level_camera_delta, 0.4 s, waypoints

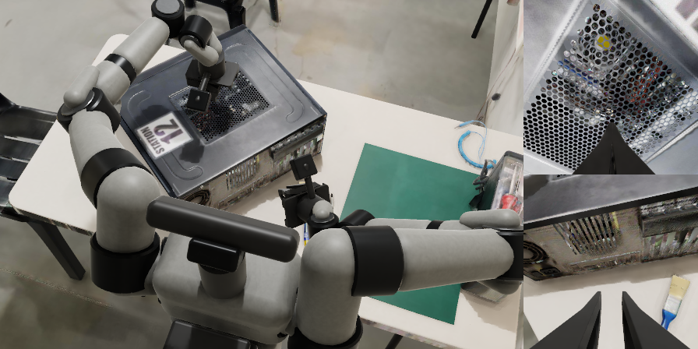R 53 1062 594, -47 56 68, 87 16 46, 17. L -103 1027 821, -1 100 -1, -96 0 27, 0. Camera 1242, 0 86 51, 100 0 0

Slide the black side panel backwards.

R453499496549492503501 L500500500
